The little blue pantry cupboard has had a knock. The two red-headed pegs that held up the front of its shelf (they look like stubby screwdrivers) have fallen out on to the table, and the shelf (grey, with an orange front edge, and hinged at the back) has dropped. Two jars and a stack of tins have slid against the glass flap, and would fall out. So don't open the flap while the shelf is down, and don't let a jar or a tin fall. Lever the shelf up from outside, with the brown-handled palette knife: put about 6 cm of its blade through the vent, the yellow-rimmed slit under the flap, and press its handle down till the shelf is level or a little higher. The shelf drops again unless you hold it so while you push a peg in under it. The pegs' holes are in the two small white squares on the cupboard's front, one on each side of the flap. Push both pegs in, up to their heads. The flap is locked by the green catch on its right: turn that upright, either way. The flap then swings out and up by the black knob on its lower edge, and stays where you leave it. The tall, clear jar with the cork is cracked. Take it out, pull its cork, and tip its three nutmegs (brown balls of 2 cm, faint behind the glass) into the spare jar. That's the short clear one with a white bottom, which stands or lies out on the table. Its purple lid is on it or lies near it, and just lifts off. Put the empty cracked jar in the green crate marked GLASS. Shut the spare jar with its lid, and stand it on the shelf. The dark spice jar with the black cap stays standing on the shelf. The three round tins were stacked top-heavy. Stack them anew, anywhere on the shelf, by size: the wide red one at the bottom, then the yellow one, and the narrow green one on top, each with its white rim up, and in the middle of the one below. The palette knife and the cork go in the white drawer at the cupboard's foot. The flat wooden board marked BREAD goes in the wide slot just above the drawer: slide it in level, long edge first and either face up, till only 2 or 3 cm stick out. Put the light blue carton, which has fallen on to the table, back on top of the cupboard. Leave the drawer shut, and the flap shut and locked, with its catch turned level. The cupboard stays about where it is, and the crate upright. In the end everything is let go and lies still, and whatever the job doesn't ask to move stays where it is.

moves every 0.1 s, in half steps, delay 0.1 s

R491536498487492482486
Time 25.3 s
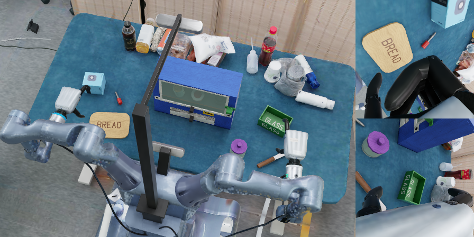C560 R601886455468566568514432572105e604832375 L409900501553579531521453586104e372826436

R483574495471484467486
R476590492464480462481
R478588492464480460488
R479588494466480461482
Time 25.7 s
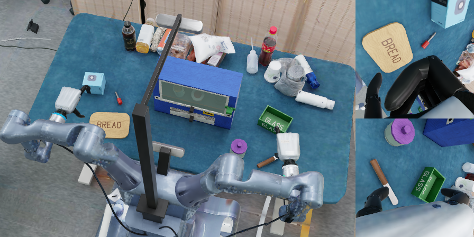C560 R597902454483586548488450586080e604830379 L409900501553579531521453586104e372826436

R477586494466480461488
R475588495464480462482
R477588494464480462487
R479588494464480462482
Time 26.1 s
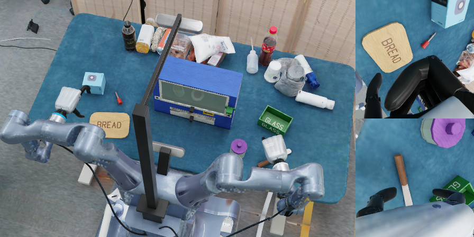C560 R594920453506597525464479591052e605829385 L409900501553579531521453586104e372826436

R476588492465482464488
R481552495480490481500
R487516498493498497500
hold
